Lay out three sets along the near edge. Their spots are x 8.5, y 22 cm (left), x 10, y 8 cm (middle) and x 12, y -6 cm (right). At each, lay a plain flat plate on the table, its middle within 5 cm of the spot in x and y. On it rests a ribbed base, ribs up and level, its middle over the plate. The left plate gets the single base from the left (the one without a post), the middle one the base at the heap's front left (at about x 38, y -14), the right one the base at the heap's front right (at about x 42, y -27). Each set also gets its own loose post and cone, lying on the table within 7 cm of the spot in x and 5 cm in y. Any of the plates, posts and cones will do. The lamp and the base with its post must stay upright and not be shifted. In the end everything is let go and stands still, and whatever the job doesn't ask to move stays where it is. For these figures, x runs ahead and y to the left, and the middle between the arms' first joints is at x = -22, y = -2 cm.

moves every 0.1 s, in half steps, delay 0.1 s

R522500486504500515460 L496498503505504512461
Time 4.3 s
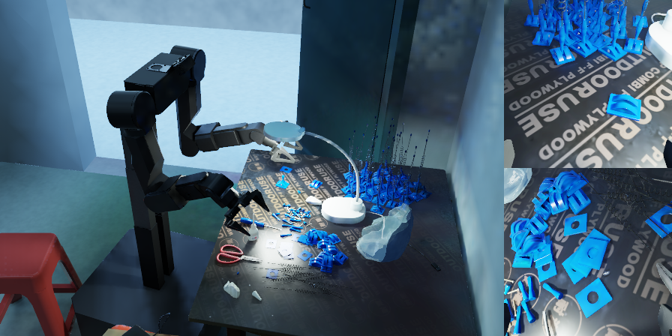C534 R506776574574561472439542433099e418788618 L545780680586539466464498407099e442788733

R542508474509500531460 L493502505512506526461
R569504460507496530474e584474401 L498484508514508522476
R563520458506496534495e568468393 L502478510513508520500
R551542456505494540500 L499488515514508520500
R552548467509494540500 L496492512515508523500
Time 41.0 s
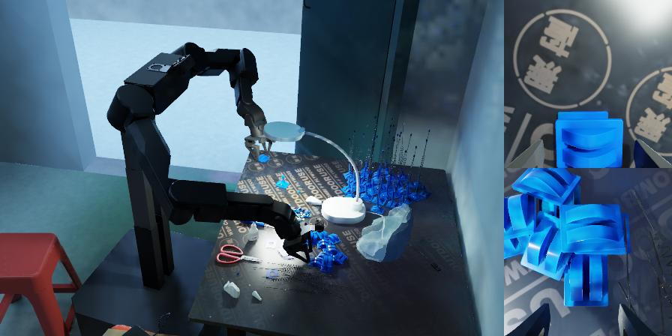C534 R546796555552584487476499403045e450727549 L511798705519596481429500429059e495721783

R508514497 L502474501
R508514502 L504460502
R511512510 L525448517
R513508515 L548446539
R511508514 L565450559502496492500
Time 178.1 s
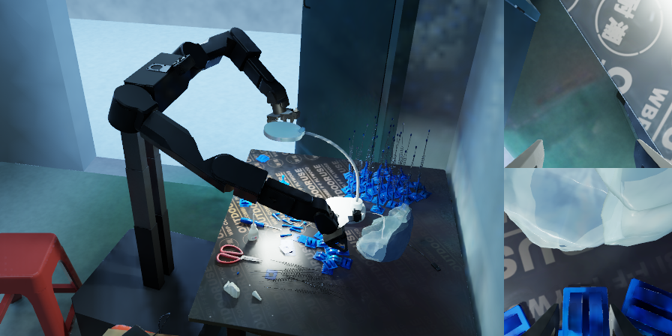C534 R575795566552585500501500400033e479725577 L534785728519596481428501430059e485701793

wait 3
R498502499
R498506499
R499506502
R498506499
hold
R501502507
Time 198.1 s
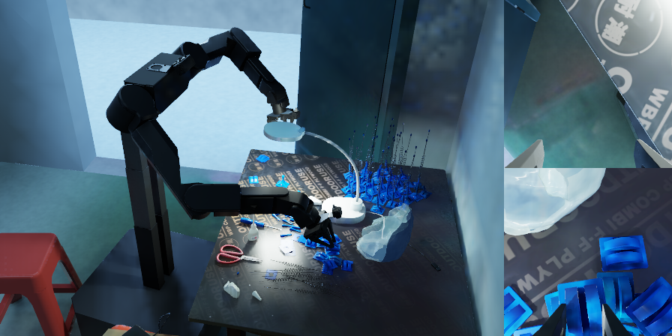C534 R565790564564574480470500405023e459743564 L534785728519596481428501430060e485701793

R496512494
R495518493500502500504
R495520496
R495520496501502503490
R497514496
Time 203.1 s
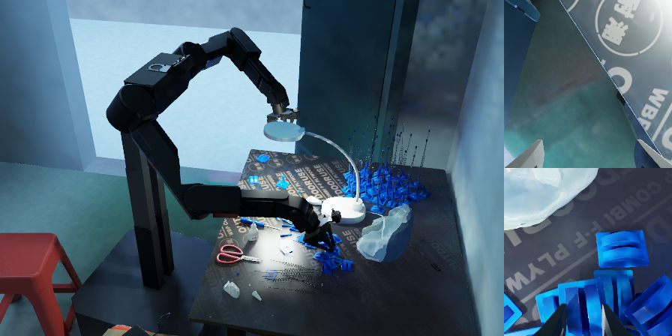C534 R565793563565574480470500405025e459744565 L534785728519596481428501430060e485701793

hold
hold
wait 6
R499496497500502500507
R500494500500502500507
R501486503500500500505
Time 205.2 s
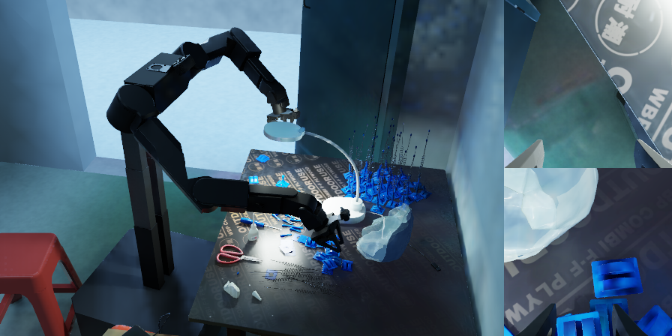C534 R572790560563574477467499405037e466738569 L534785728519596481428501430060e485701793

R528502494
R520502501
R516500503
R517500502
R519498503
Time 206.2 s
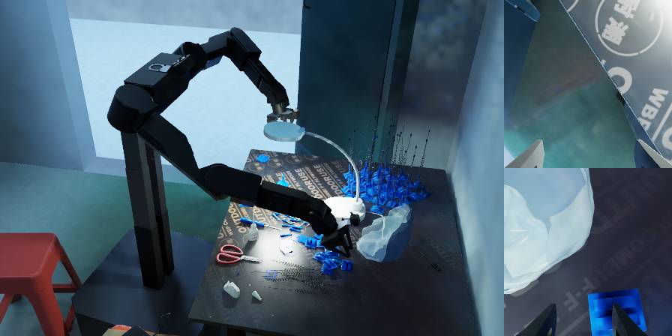C534 R578792557563574477467499406037e475732576 L534785728519596481428501430060e485701793

R513496506
R508494506
R505494507
R505494509
R506492510
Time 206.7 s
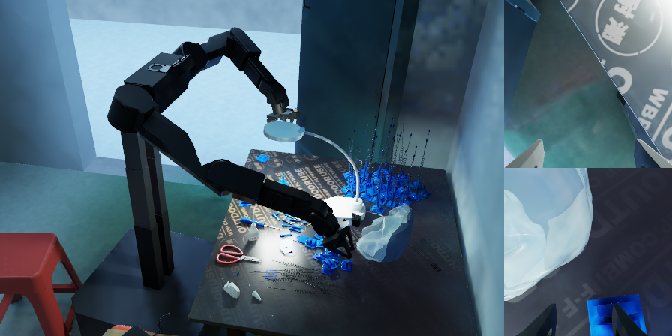C534 R579792557563574477466499406037e477730578 L534785728519596481428501430060e485701793

R507494508
R505494507
R505494507
R503498504
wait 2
R499502502500500500540
R499504502500500500540
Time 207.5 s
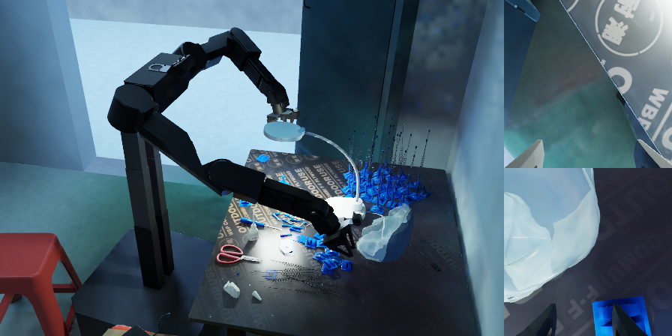C534 R580792558563574477467499406051e477730578 L534785728519596481428501430060e485701793

R495512502500500500527
R492518503500500500508
R494514504
R493516501
R488524501
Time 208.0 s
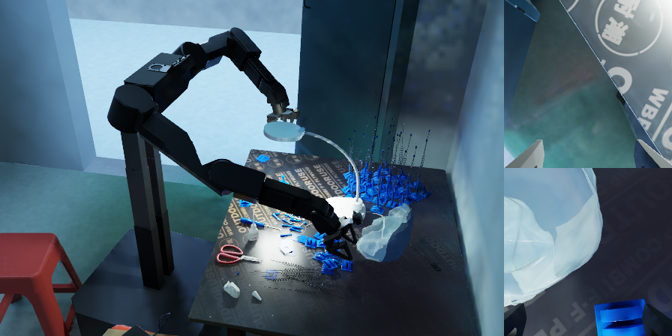C534 R581791558564573477467499406078e477730578 L534785728519596481428501430060e485701793

R487524500
R488524501
R492518498
R491514496
R492514498
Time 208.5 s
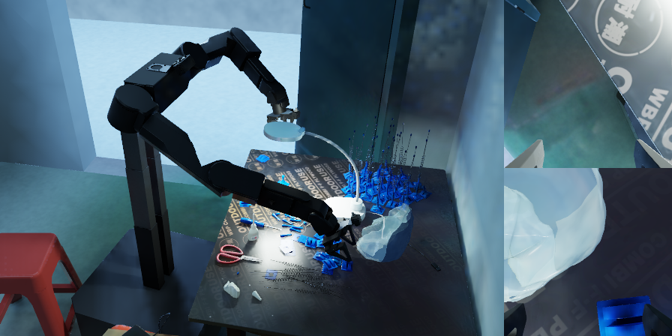C534 R580793558564573477467499406078e477732578 L534785728519596481428501430060e485701793

R492514498
R491516496
R490514497
R492512498
R494508495
R499500493
R499496493
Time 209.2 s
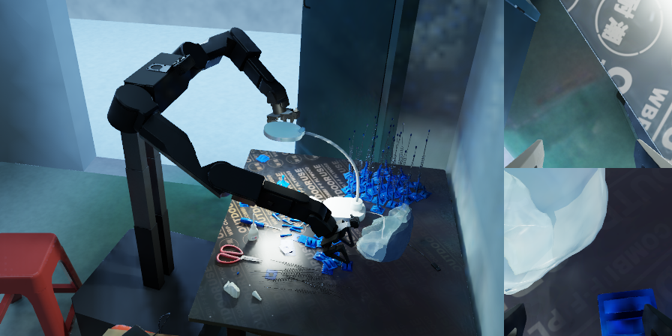C534 R579795559564574477467499406078e476732578 L534785728519596481428501430060e485701793

R500496496
R501496498
hold
hold
R504496502
hold
hold
R497502496
hold
hold
R502500501500500500508
R500502500500500500508
R498502499502500501505
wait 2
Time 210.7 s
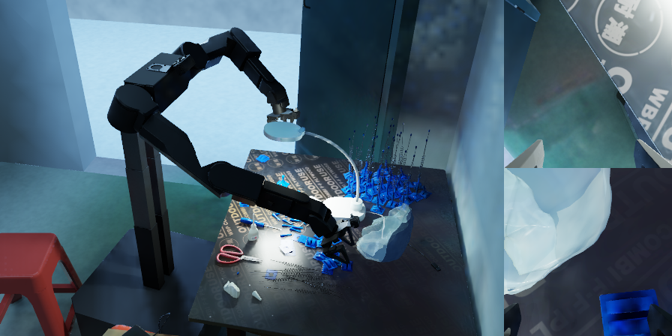C534 R579795559564574478467500405085e476732578 L534785728519596481428501430060e485701793

hold
R496504498
R496508498
hold
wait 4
R500500500500500500460
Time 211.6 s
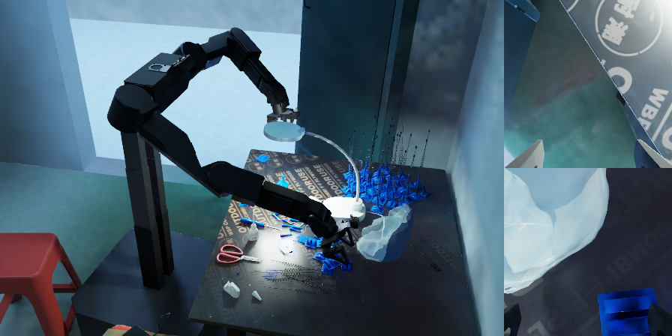C534 R579796559564574478467500406085e476732578 L534785728519596481428501430060e485701793

R500498500500500500460
R500498500500500500470
R503498504498500499491
R503498504
hold
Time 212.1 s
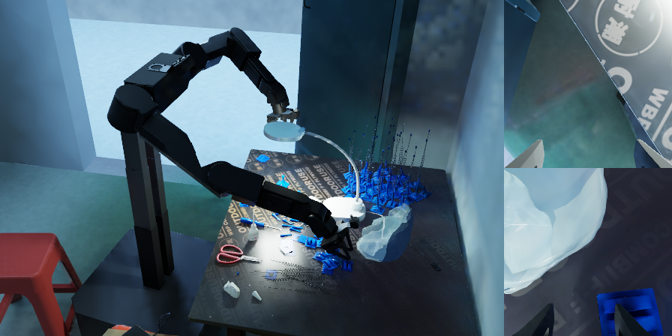C534 R579796559564574477467500406040e476732578 L534785728519596481428501430060e485701793

hold
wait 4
R500500500500500500540
R500500500500500500540
R499500502500500500528
R500500500500500500509
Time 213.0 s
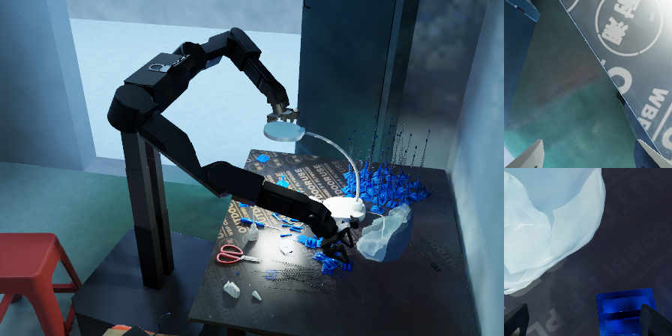C534 R579796558563574477466500406080e476732578 L534785728519596481428501430060e485701793

R502500505
hold
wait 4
R499502502
R499502502
R497506501
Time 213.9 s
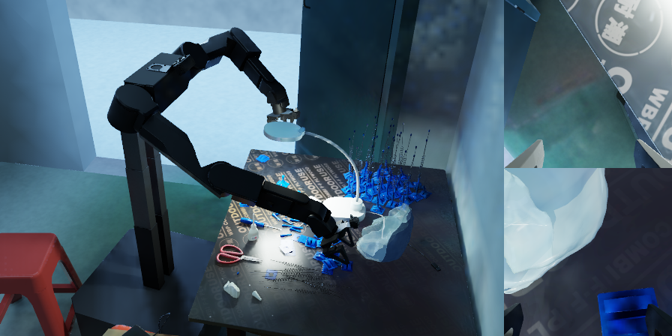C534 R579796559564574477467500406082e476733578 L534785728519596481428501430060e485701793

R497506501
R497506501
R499504502
R498504499
R497504496
R495504496
R497504496
R499504502
R498504499
hold
R499502497500500500460
R499500497500500500460
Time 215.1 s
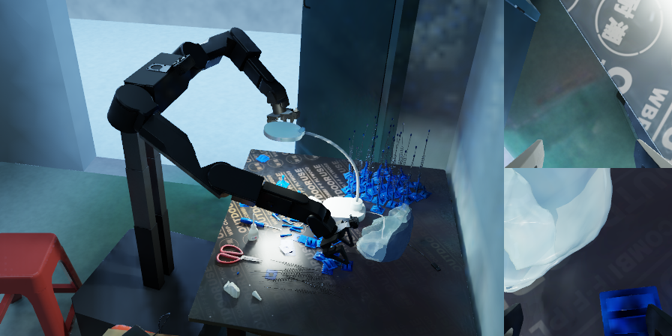C534 R579796559564573478467500406068e476733578 L534785728519596481428501430060e485701793

R497502496499500502472
R498502499499500502493
hold
hold
hold
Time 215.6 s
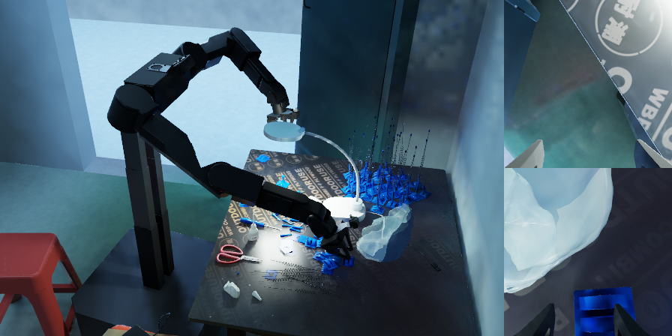C534 R579796559564573477467500406039e476733578 L534785728519596481428501430060e485701793

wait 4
R499498502
R497498501
R497498510
R496502509
R496502505
R496502500
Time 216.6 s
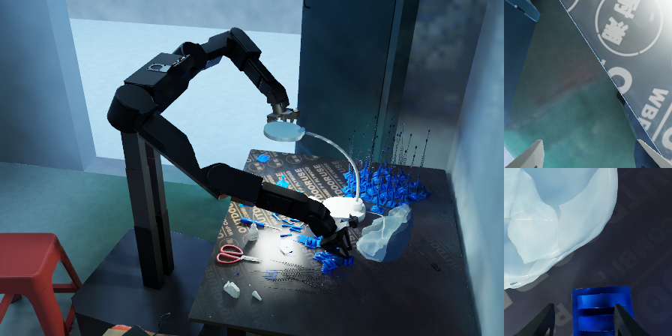C534 R578796560564574477467500406039e475734578 L534785728519596481428501430060e485701793

R496502498
R497502496
R495502496
R495502496
R497502496
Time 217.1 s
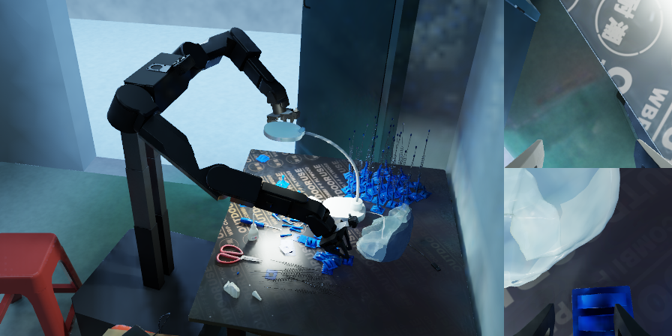C534 R578796560564574478467500406039e475735577 L534785728519596481428501430060e485701793

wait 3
R502494501
R503490499
R504480497
R508470497
R514456498
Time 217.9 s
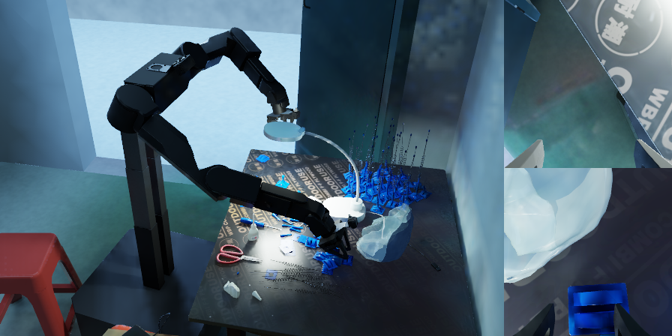C534 R577796559562575477466500406039e474735576 L534785728519596481428501430060e485701793

R520446501
R514438503
R509430504501498494500
R485438517503494499500
R458460531503492508500
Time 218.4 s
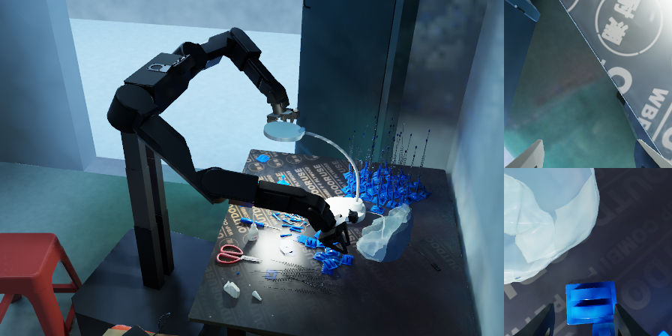C534 R574787559559577478465500406039e470735571 L534785728519596481428501430060e485701793

R451476541503488508500
R456490543505488509500
R468486538504490506500
R489478526500492500500
R490484520500494500500
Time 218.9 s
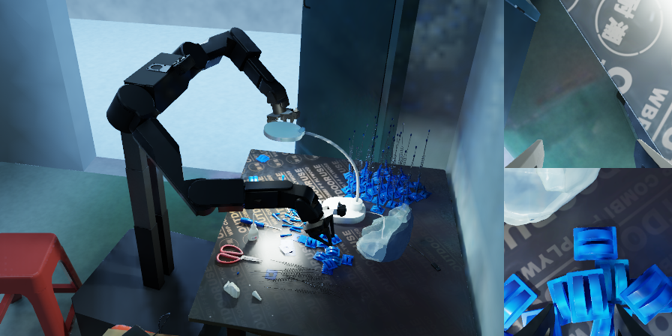C534 R563785565554583484470500405039e461738563 L534785728519596481428501430060e485701793

R485492517501496503500
R483494516501494503500
R485494513501496503500
R489490513501496503500
R492492516
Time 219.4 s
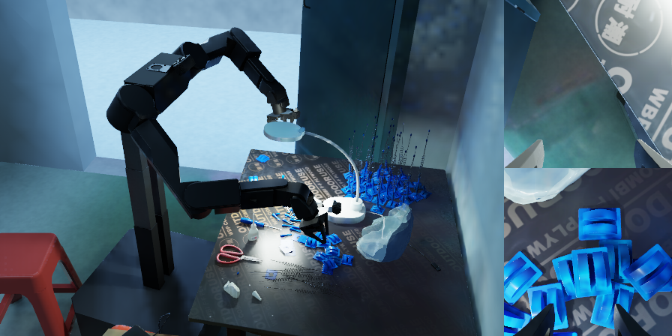C534 R558785567550585485472500404039e459739561 L534785728519596481428501430060e485701793

R493492514499496502500
R489494513
R493492510
R498492508
R504494506
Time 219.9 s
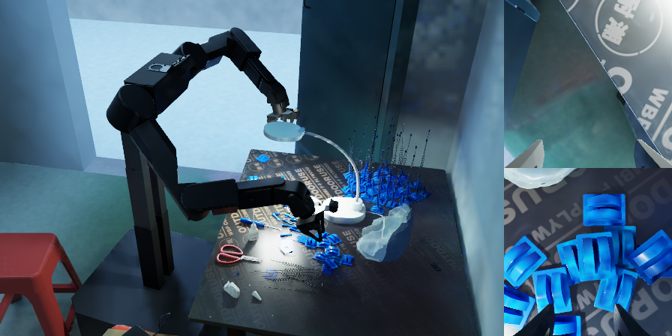C534 R556785568549586486473500404039e457740560 L534785728519596481428501430060e485701793

R504494506
R504494506
R505492504
R505492503
R504494502
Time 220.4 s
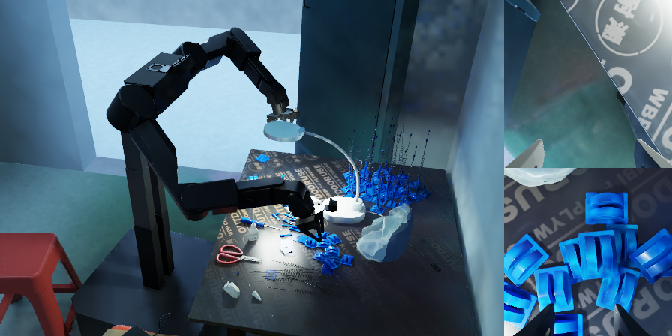C534 R556785569549586486473500404039e456739559 L534785728519596481428501430060e485701793

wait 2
R476494517503486508483
R448492533505474513483
R457486519503480508491
R454500522500478509500
R441516538502472514500
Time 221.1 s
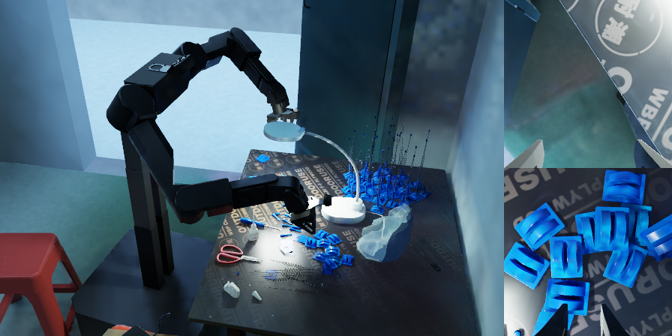C534 R548783574544590495489499401021e452738555 L534785728519596481428501430060e485701793

R449516531501478512500
R449518522501480512500
R446518529500474513500
R450520524499478511500
R458524522500484509500
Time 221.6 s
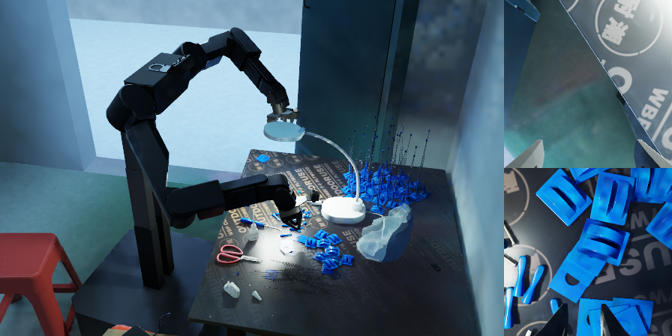C534 R535787582534594503511499401021e447738551 L534785728519596481428501430060e485701793

R463522520500484509500
R468522515500486509500e495484488
R473518509500490509500e497482487
R477514502496490507500
R492496503500494500500
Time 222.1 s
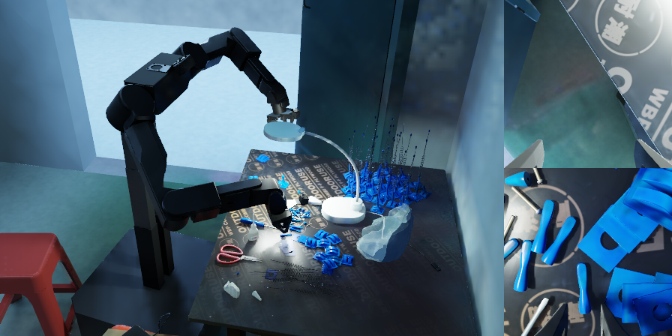C534 R527793586526596506523500403021e445737550 L534785728519596481428501430060e485701793

R497502501
R503508499e508488497
R504514497e512488499
R505510489
R509508487
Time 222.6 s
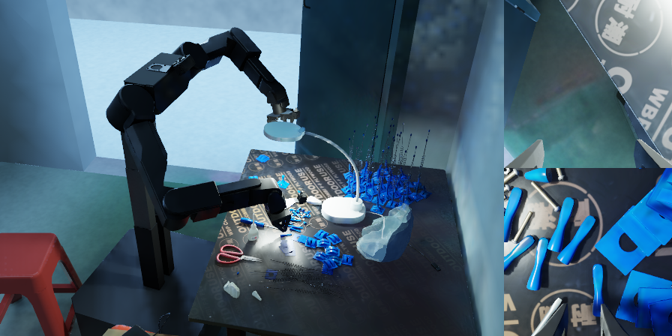C534 R527795588526596508526500404021e445736550 L534785728519596481428501430060e485701793

R505506489
R505502494
R505500498
R505500498
R505500498
R505500498
R504500495
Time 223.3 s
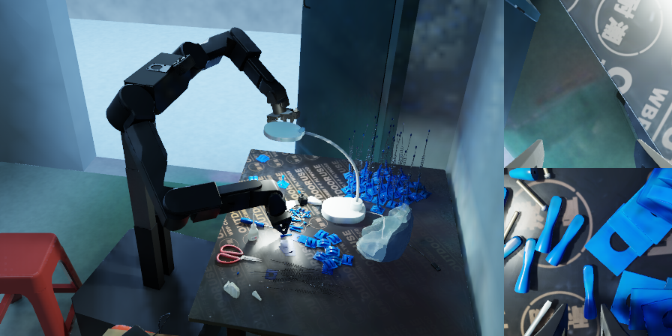C534 R527796587526596507525500403021e445736550 L534785728519596481428501430060e485701793

R504498497
hold
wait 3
R504502502
R507504504
R505506503
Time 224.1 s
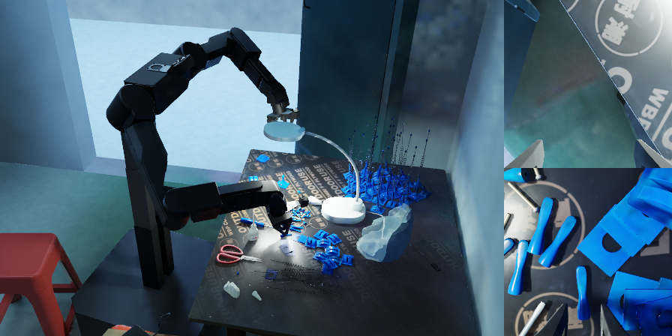C534 R528796585526597506524500403021e446736550 L534785728519596481428501430060e485701793

R507508508
R507510512
R506512514
R505512512
R505516512e513498506
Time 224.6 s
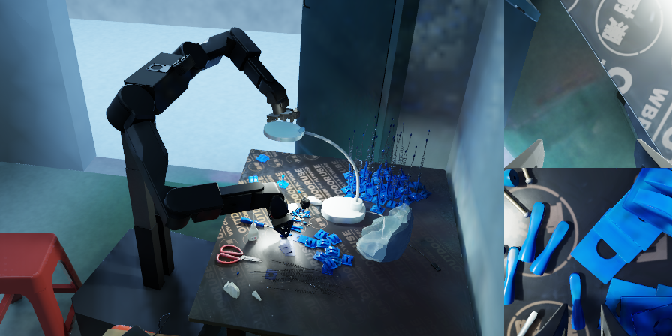C534 R529797585526596506524500403021e447736550 L534785728519596481428501430060e485701793

R504516511e513498506
R504510511
R506506510
R505506512
R504504511
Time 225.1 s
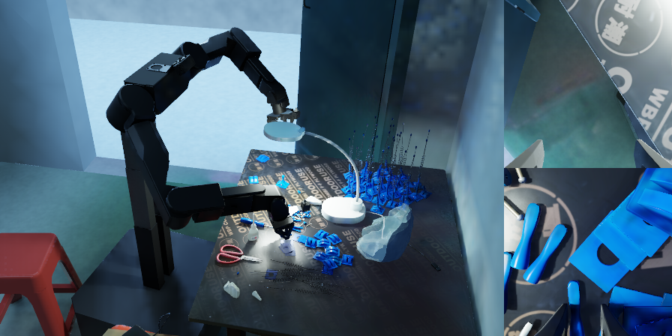C534 R529800585526596506523500403021e448736551 L534785728519596481428501430060e485701793

R504504511
R502504510
R501504512
R500502509
R499502506
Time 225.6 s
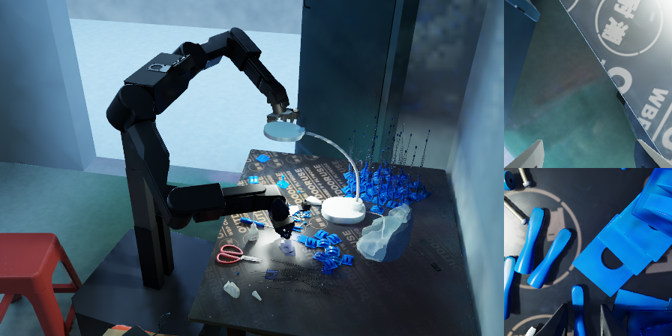C534 R530800586526596506524500403021e448736551 L534785728519596481428501430060e485701793

hold
hold
R501500503500498500478
R502498501500498500478
R500500500500500500492
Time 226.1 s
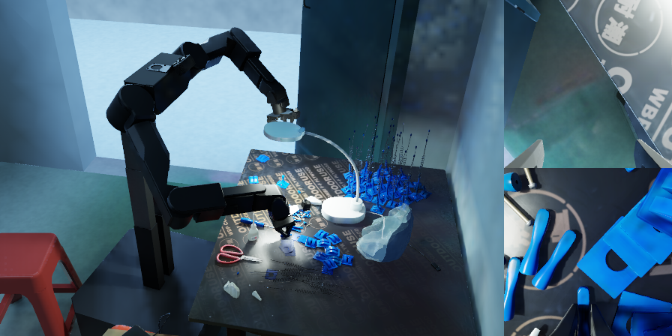C534 R530800587526596507525500403006e448736551 L534785728519596481428501430060e485701793

R501502498500500500495
R501500498500500500495
R501500498499500502495
hold
hold
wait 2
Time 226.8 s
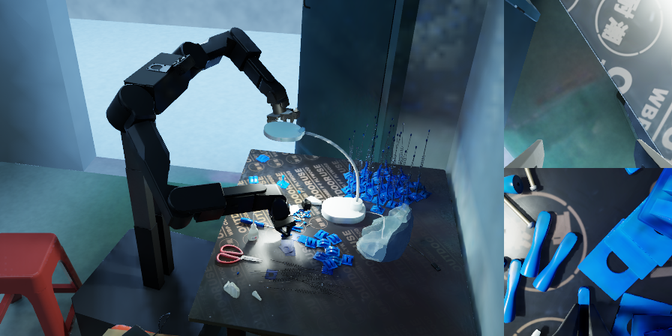C534 R530800587525597507525500403006e449736551 L534785728519596481428501430060e485701793

R498498499
R498496499
R498492499
R500488500
R500480500
R502474501
R503464499
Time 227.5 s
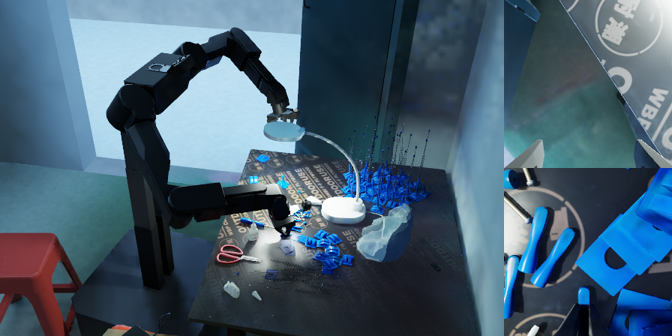C534 R530799586524597506524500403006e449735551 L534785728519596481428501430060e485701793

R502458501
R485458526503498495495
R468462547503496495495
R457466557502492496495
R451476554501492498495e487494489
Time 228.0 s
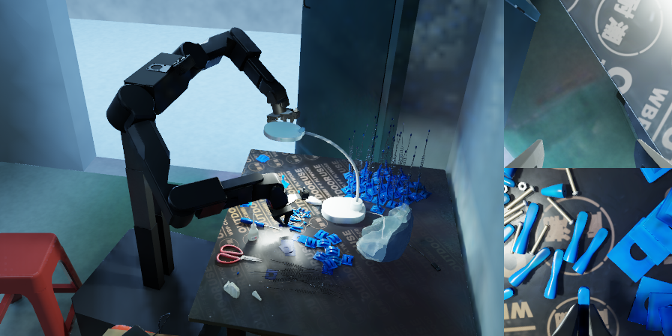C534 R527791595525597506526500403006e449734551 L534785728519596481428501430060e485701793

R446488556501492498495e489496490
R444492555500492500495
R448490557501492498495
R446498560501492498495
R443502566503490499495
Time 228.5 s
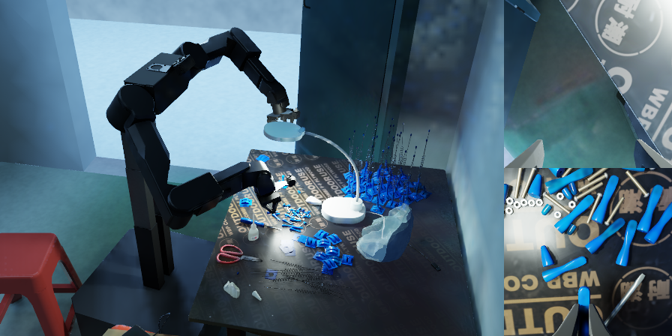C534 R516790607526596506528498404006e449735551 L534785728519596481428501430060e485701793

R447506563504490500495e508502506
R454508562504492500495e517498511
R459506556501490503495
R477494547502492496495
R483494534502494496495
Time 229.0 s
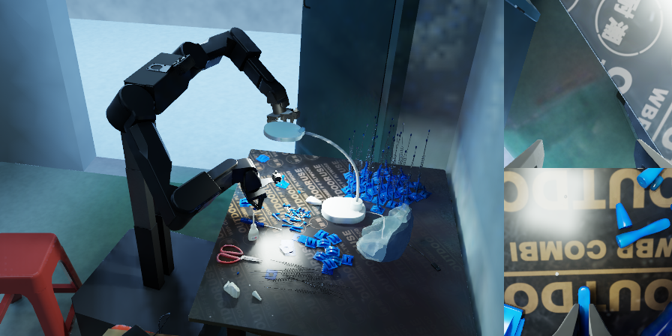C534 R506794618524597507531499405006e450738553 L534785728519596481428501430060e485701793

R485504522
R494510513e506494501
R494514508e506492501
R491514505
hold
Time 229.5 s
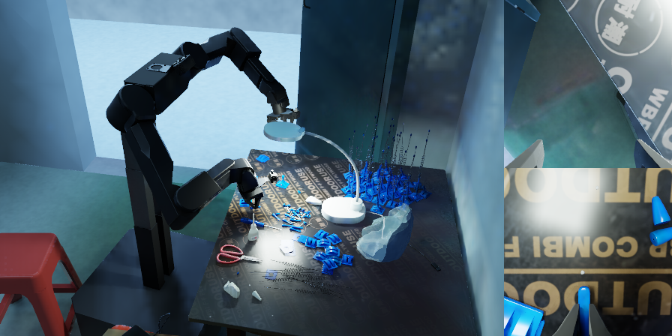C534 R504797621524597508534499406006e451738555 L534785728519596481428501430060e485701793

R502504501
R501510503
R499508502
R498504504
R498504504
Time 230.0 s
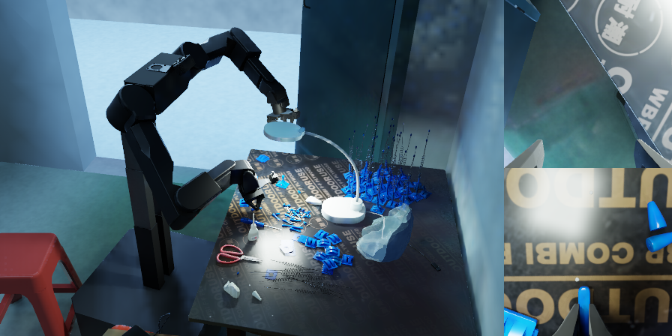C534 R505798620525596507533499406006e451739555 L534785728519596481428501430060e485701793

R498504504
R496502503
R496500503
R496500505
R496500505
R496500505
R496500505
R496500503
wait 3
R500498500500500500520
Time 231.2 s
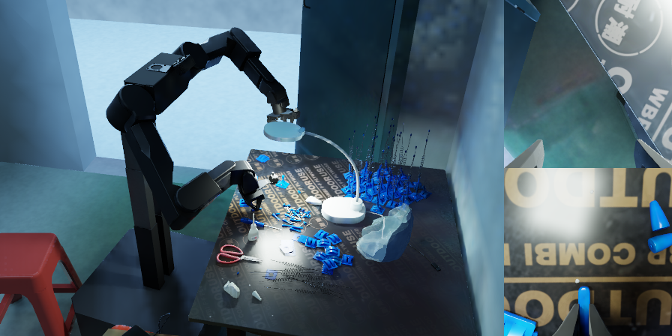C534 R505799620525596508533499406006e451739555 L534785728519596481428501430060e485701793

R500498500500500500520
R500498500500500500515
hold
R501492498
R502488501
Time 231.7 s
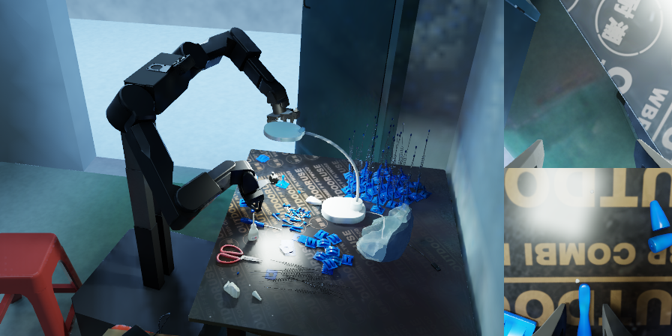C534 R505799621525597508533499406023e451739555 L534785728519596481428501430060e485701793

R502472501
R502460501
R513460495504514493500
R527462486504528488500e512486499
R529474487502532487500e514492507
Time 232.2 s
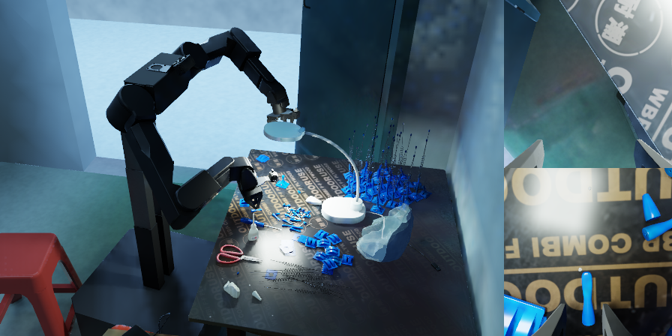C534 R505794619526596506521501402023e452738555 L534785728519596481428501430060e485701793

R530476493499530488500
R528482498501528489500
R529486496501530489500
R532488489499532488500
R534490490499532488500
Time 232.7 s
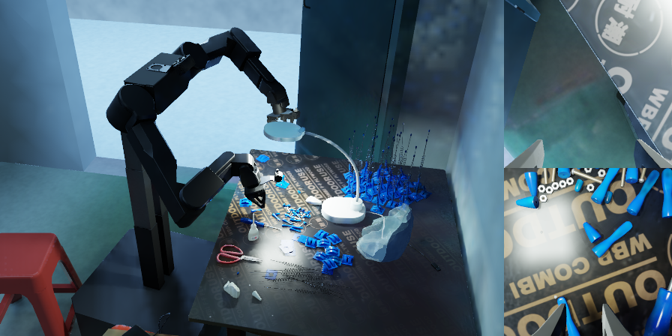C534 R512790616536593497492499400023e456739559 L534785728519596481428501430060e485701793

R533498487498534490500
R531500486498534490500
R533502487498534490500
R532504485498534490500
R529508486497532492500
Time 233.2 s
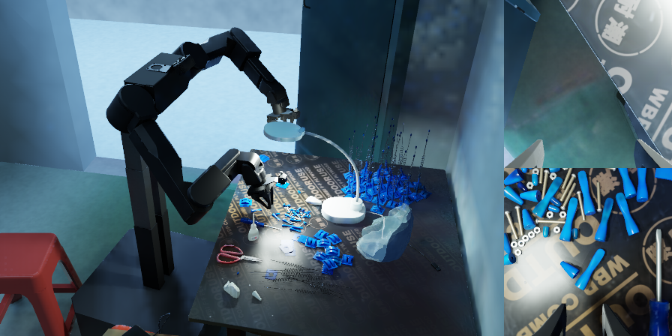C534 R518790613541590484463500407023e461742565 L534785728519596481428501430060e485701793

R523512489496528494500
R520510492496522494500
R514510494497512496500
R507520495501506503500
R509514491
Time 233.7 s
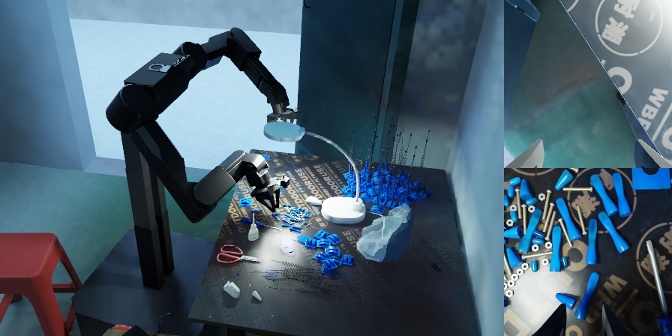C534 R521793611541588476450499414023e462746571 L534785728519596481428501430060e485701793

R510510494
R508510497
R505506498
R504502497e496510505
R505498498e496508505
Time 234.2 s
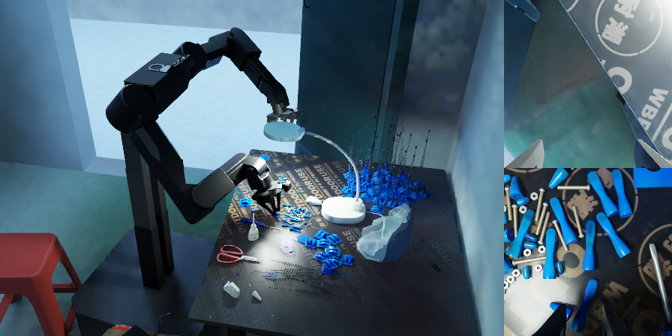C534 R522795610541588476450499414023e461749571 L534785728519596481428501430060e485701793

R504502497
R504500500
R505496498
R504498500
R504496497
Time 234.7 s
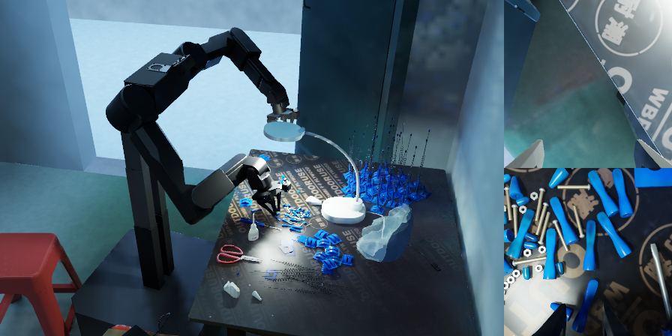C534 R522795610540588476449500414023e460750571 L534785728519596481428501430060e485701793

R503498499
hold
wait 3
R502502492
R505504485
R501508485
